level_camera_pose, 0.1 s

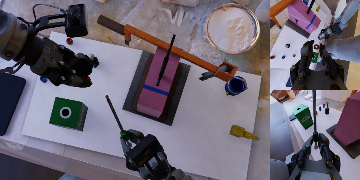R -24 791 38, -68 31 67, 73 19 65, 17. L -104 639 152, 71 64 -27, 13 -50 -85, 17. Camera 864, 0 98 20, 100 0 0
R494698259432531567573519565017 L474660288571564473513450415017

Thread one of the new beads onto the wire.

R494698259432531567573519565000 L482656283574562474511451414000
